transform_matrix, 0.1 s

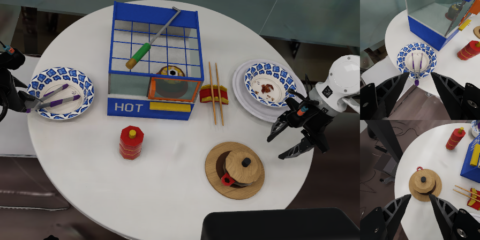R 350 -285 148, -16 44 -89, 94 34 0, 39. L 527 294 120, 39 -47 -79, -76 -65 1, 47. Camera 5 141 856, 50 -23 -83, -13 -97 19
right matrix: -0.301 0.940 -0.159 0.350 0.833 0.340 0.437 -0.285 0.464 -0.001 -0.886 0.148; gripper: 0.039
left matrix: 0.519 -0.761 0.388 0.527 -0.600 -0.648 -0.469 0.294 0.609 0.010 -0.793 0.120; gripper: 0.047

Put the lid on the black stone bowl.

right matrix: -0.300 0.942 -0.153 0.352 0.831 0.337 0.442 -0.294 0.468 0.005 -0.884 0.153; gripper: 0.040
left matrix: 0.515 -0.762 0.392 0.523 -0.601 -0.647 -0.469 0.298 0.611 0.006 -0.791 0.127; gripper: 0.048
